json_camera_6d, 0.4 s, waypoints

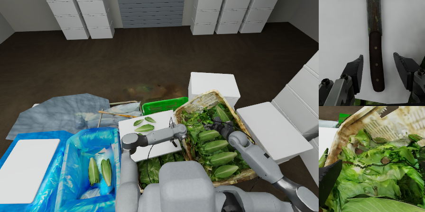R 371 115 1118, -26 -25 93, 94 -28 19, 100. L 122 302 1284, -7 46 89, 87 -41 28, 41. Camera 1622, -1 -62 -78
{"right": {"position": [0.371, 0.115, 1.118], "rotation": [-0.216, -0.926, -0.309, 0.940, -0.282, 0.191], "gripper": 0.100}, "left": {"position": [0.122, 0.302, 1.284], "rotation": [-0.496, -0.787, 0.367, 0.866, -0.413, 0.283], "gripper": 0.041}}

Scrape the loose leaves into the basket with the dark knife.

{"right": {"position": [0.371, 0.115, 1.118], "rotation": [-0.216, -0.926, -0.309, 0.940, -0.282, 0.191], "gripper": 0.100}, "left": {"position": [0.120, 0.317, 1.303], "rotation": [-0.489, -0.787, 0.376, 0.869, -0.405, 0.283], "gripper": 0.040}}
